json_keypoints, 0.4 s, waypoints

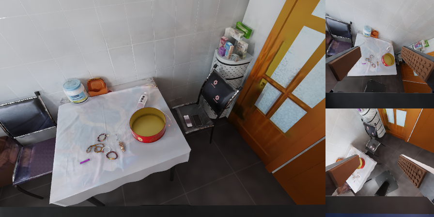R 246 -510 760, 55 0 -84, -54 -76 -36, 75. L 328 528 760, 78 -3 -62, 30 -86 41, 75. Base. Camera 26 1 1013, 66 1 -75, 0 -100 -1
{"right": {"points": [180.8, -510.3, 860.0, 272.3, -473.7, 776.7, 220.6, -546.0, 742.5]}, "left": {"points": [233.7, 531.3, 835.2, 341.8, 487.1, 780.1, 313.2, 569.1, 740.7]}, "base": [0.0, 0.0, 0.000]}

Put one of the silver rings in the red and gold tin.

{"right": {"points": [180.6, -510.1, 859.7, 272.1, -473.5, 776.3, 220.5, -545.8, 742.3]}, "left": {"points": [233.7, 531.4, 835.1, 341.8, 487.2, 780.0, 313.1, 569.3, 740.7]}, "base": [20.0, 0.0, -0.033]}
